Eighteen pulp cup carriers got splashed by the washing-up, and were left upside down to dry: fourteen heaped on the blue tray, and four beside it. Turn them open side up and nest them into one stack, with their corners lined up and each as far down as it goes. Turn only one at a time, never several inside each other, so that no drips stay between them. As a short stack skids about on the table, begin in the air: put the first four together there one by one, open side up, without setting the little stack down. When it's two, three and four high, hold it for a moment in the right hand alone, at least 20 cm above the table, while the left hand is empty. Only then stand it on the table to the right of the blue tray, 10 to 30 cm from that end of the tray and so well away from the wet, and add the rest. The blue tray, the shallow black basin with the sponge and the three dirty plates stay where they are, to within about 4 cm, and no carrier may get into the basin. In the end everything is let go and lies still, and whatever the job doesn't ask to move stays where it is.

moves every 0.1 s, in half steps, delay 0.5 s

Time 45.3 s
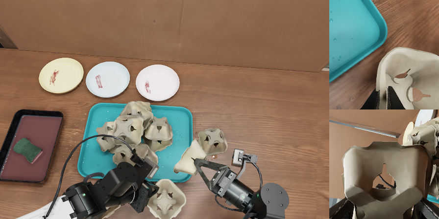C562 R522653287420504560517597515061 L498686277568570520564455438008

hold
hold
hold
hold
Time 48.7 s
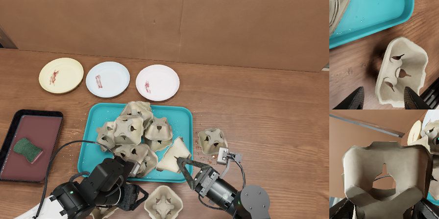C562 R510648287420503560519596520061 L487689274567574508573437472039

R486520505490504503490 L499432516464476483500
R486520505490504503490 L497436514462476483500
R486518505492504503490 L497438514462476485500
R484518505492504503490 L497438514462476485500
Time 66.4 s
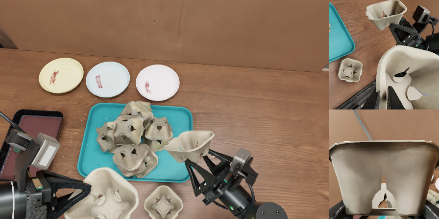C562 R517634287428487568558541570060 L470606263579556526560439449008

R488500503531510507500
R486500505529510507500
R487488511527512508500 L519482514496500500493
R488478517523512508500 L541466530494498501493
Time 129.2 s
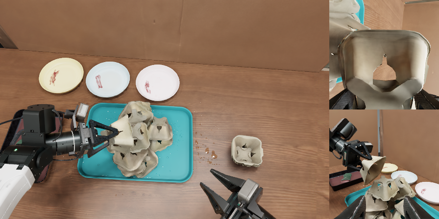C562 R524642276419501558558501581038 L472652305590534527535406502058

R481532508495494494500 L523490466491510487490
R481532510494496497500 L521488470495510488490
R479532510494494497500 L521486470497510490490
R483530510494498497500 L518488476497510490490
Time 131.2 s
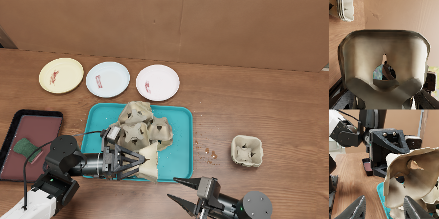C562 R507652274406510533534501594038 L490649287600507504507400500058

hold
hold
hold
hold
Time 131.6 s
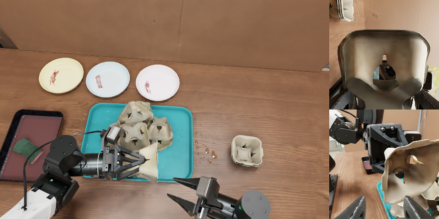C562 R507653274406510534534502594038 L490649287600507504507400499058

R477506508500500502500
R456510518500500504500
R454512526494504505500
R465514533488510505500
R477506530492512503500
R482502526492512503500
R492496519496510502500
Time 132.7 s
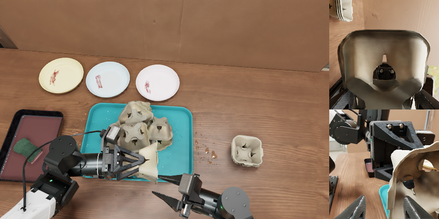C562 R497656277405509531531500595038 L490649287600506504507400499058

R500490502498500502462
R500490502498500502487
R500492500498500502492
R500492500498500502492
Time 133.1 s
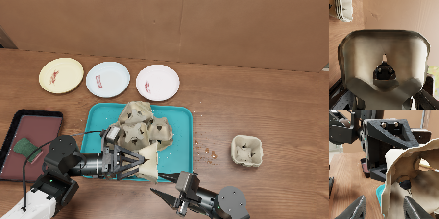C562 R497656278406509533534501594038 L490649287600506504507400499058

R500492500500500502492
R500492500
R500492500
R500494502 L478498502502496502529
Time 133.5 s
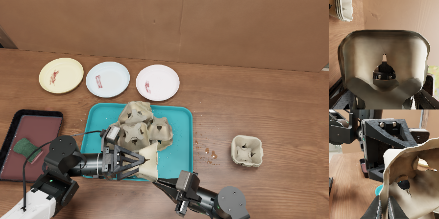C562 R497656278406509534534501594008 L490649287600506504507400499058

R500494502 L456498502503492506529
R523498508505508493492 L449496517505482516523
R547502514511518487492 L454492528510476523500
R564502518520526478492 L464488544519474530500
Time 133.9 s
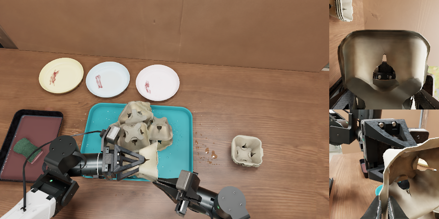C562 R497656279406509534535502594008 L490649287600507504507400499058

R566496520527526471492 L467490557523472536500
R566498522531526463492 L470496563522474542500
R569498526532526459492 L468502565520478546500
R569502528532524453492 L470508567519482550500
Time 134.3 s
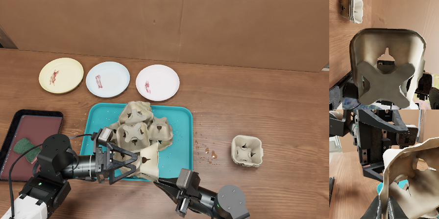C562 R500659279409514538540508592008 L483650288598516511515401508086

R571504532530524451492 L470512565517484553500
R573506531527522447492 L472512561515490553500
R573508529523520444492 L471512557513494555500
R573510531519516442492 L475514555511498555500
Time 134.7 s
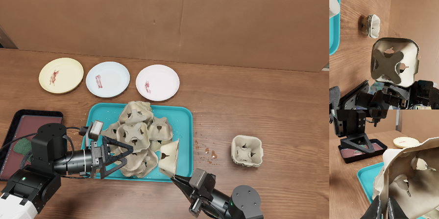C562 R512660281419526552554497584008 L480649294591535523535406507086

R575514531515514440492 L475514553509502555500
R577518531508512439492 L475516551507506556500
R577518529506510437492 L474518549505508556500
R577518531502508438492 L476518548505510554500
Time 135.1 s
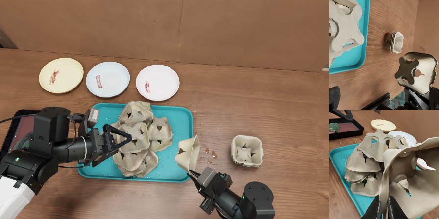C562 R524661285435539565563480575008 L476650302577557529558419506086

R579520529498506438492 L476518546503512554500
R581522527494504438492 L476520544501516554500
R581520525490502437492 L476522542501518554500
R581520525486498439492 L484538540500518548500
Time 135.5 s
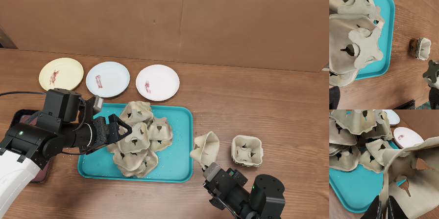C562 R535663289453554570562464569008 L473651308559576527579438504086

R583518524484498439492 L489554537500516542500
R584520522480494442492 L490548525497510530500
R584522520478492442492 L489532513498504520500
R582520518475490444492 L491514507499502510500
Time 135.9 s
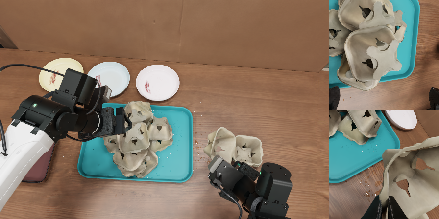C562 R546665293473568568554452569008 L471653314538590522592461497086

R580520519473488446492 L494508505499500506500
R578522517471486448492 L496508504
R572524513472486454492 L496508502
R559520507474488462493 L498510502
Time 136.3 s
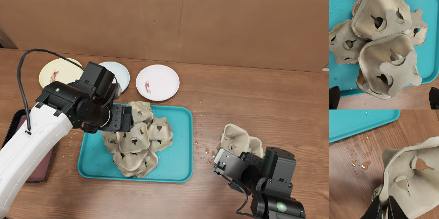C562 R558668297492581558541449576008 L470659318526595519597476490086

R544524502481488472492 L498508502
R532524499486490479493 L500504500
R524526500488492483492
R520526502491492487492
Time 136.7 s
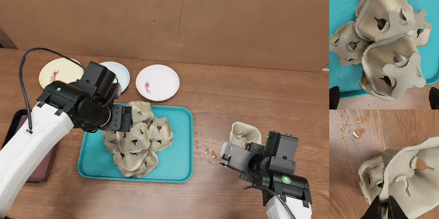C562 R568670301509589545527454585008 L470659318524595520597478490086

R516526501491492489493
R514526499491492489492
R512528497491492491493
R512530495491492491493
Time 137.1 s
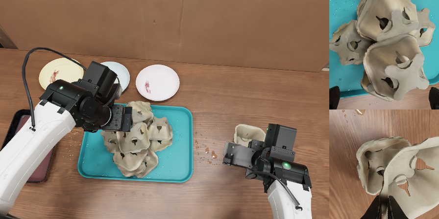C562 R572673302516591538520459589008 L469660318523595519597479490086

R507528493491494493493
R505526489491494495493
R505526487491494495493
R503526490492494497493
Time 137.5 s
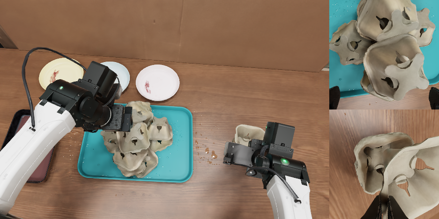C562 R574675303519591537518460590008 L469660318523595519597479490086

R503526490492494497493
R501526488492494497493
R501520488492494497493
R501512494496496498493
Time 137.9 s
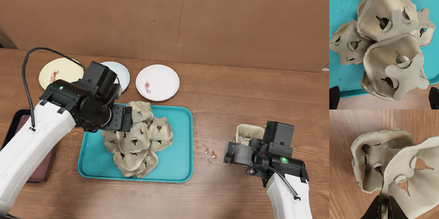C562 R575675303520591537517460590008 L469660318523595519597479490086

R502506498
R500504498
hold
hold
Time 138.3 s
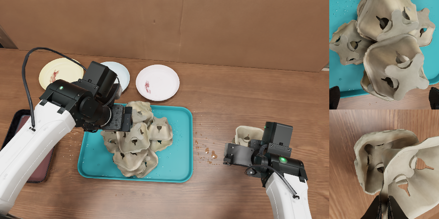C562 R575677302520592535515462591008 L469660318523595519597479490086

hold
R514522497504496500493 L517504492503488510500
R528544493508490499493 L535508483506474520500
R521552488502490500493 L546512480508462525500
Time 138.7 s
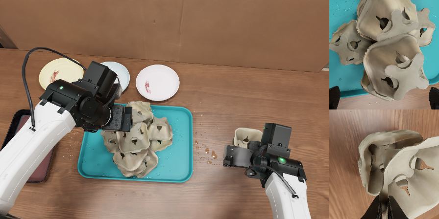C562 R575678302520592534513463592008 L469660318523595519597479490086

R501546492500488502493 L541516484509452529500
R490532501500490504493 L520534502511444531500
R490524501500494504493 L509546513513442531500
R490512503500496504493 L492552523512456523500
R492506503 L484548526509470513500
R492502501 L480538524509482507500
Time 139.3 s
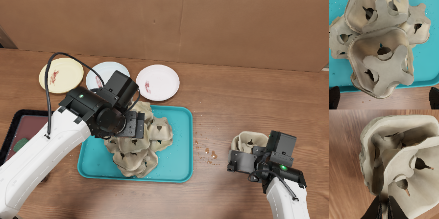C562 R580686301523590537511459591008 L479662313511597522599490497086

R492502501 L479542514503490508500
R492502501 L481536508499492506500
R492500503 L482528504497494506500
R494500503502498504526 L482524504499494506500
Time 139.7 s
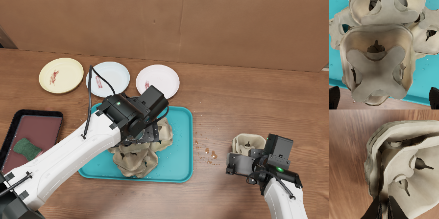C562 R579688301522590537509460591008 L482668315495596528599501517086

R494498503502498504526 L482522504499494506500
R496498502500498502517 L482522504498494504500
L482522504498494504500
L486516503498496504500
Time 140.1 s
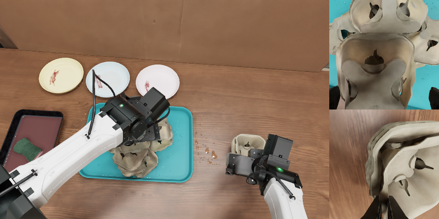C562 R579689301521590537509460591008 L482671316493595529598501519086

L492510503
L496506502
hold
R495470490502500502505 L498500500500500500460
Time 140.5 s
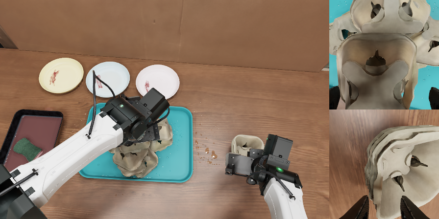C562 R578689301520590538509460591032 L481672316492596528598502520086

R490442481505502506505 L500500500500500500460
R493418489513502505500 L500500500500500500460
R483402510528502516500 L504492504502500498460
R465410515531504527500 L509486509504500496460
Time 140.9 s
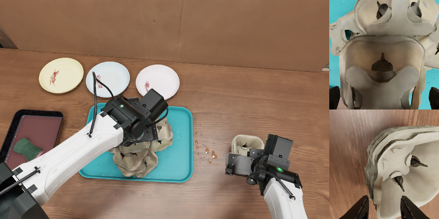C562 R578689301520590538509460591032 L480674317491595528598503521086

R447424517532502537500 L509456507504500496460
R438432524530504541500 L511426507
R450444521523504536500 L511422507506500495490
R442446524522504540500 L515430507508500479490
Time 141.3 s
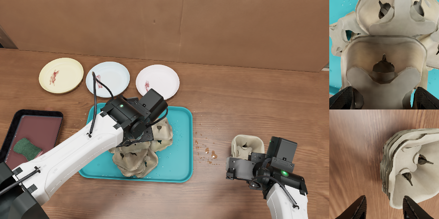C562 R576682296515592537511462592037 L480674317491595528598503521062

R432444524524504544500 L514442499507502467490
R422438525523504550500 L513440485506504453490
R412438524521502554500 L514434473509506445490
R407438519519498556500 L516442460507508443490
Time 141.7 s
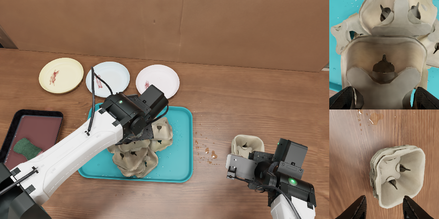C562 R569676297499589546519455587037 L480667317491595529598503522062

R407436515518498559500 L520454454505512443490
R406438503514496559500 L521466450503512443490
R405444491508494562500 L523468446503512442490
R407450477504490562500 L525468443503512442490
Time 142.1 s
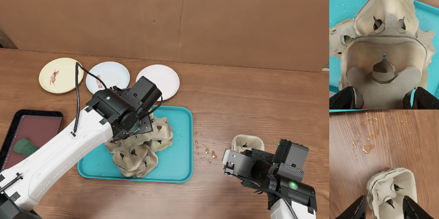C562 R560672299482583553531454583037 L481661318507594533596485524062

R408456464498488562500 L525468441501512442490
R412458456496484561500 L523470442501512442490
R415458450494482561500 L522474440501512442490
R418458443491480559500 L522474440501512442490
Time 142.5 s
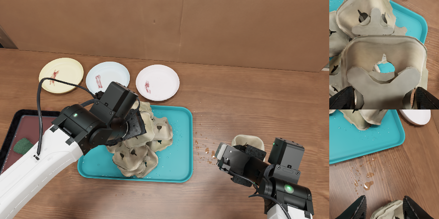C562 R548664300461571559541457580037 L483657314532586538588458520061

R420458437489478557500 L524476437501512442490
R422458435487476555500 L522476440499512442490
R424460435483472556500 L520478438499514444490
R426462435481470554500 L518478438499514444490
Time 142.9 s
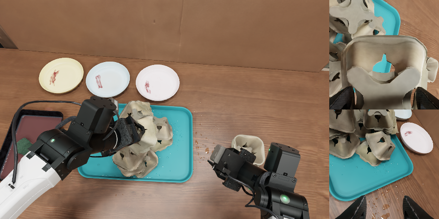C562 R536660295439557556547469583037 L484654308556572542573434516061

R432464438478470548500 L519480440497514448490
R447472449479478538500 L513484451494512462490
R452480460481482530500 L512486457493512469490
R455490468480484524500 L513484463497512470490
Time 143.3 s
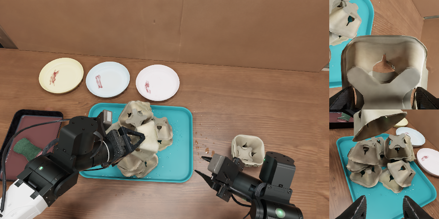C562 R525655287421541546544484588037 L487652302575550544550414511061

R459496472476486522500 L513484463499512472490
R466500477476488518500 L511486463498512476490
R472500479475490514500 L509486467498510480490
R480500484481494512500 L509484471499510486490
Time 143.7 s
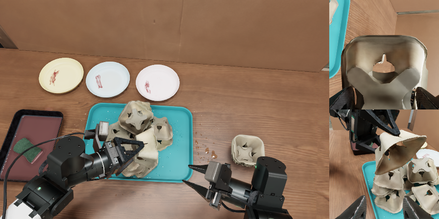C562 R516650281410526535535493594037 L488651297585531543530405509061

R487502487487496507500 L511484469502512484490
R493504489488498505500 L513482465504512480490
R493504491492498503500 L512486461504512476490
R495504492494498503500 L514488460502512476490
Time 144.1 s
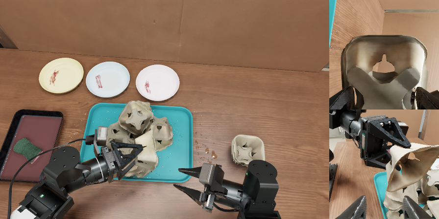C562 R510649279406520527528502596037 L488650295588520543518402509061

R495504492 L511490467500510482490
R495502494 L510492475497508490490
R498500496 L506492483499508494490
L507486485502508496490
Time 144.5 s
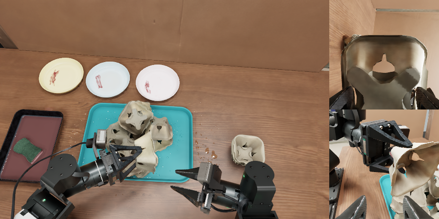C562 R509649278405519526527506596037 L488649293590510543509401506061

L505488486504506498490
L505490487504506498490
L505492487504506498490
L505494489
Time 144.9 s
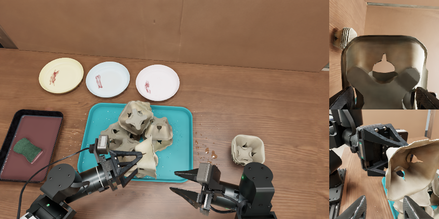C562 R509650277405519525526508596037 L489649290591505541502400507061

L503494492
L501496494
L502496496
hold
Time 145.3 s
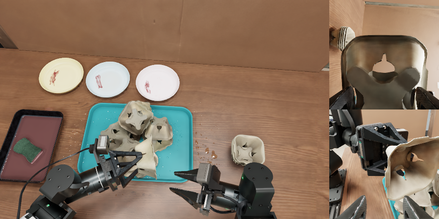C562 R509650277405519525526508596037 L489648290591504541501400507061

hold
hold
R475504508
R449510517502500498500
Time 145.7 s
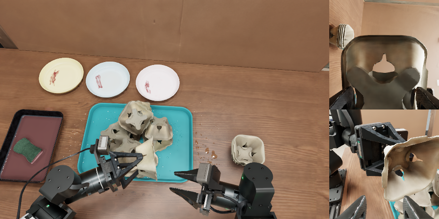C562 R509650277405519525526508596037 L489647289592503539501400506061

R446516519494504499500
R459524530486512497500
R473522531486516497500
R479516528490514497500
R490512523492512497500
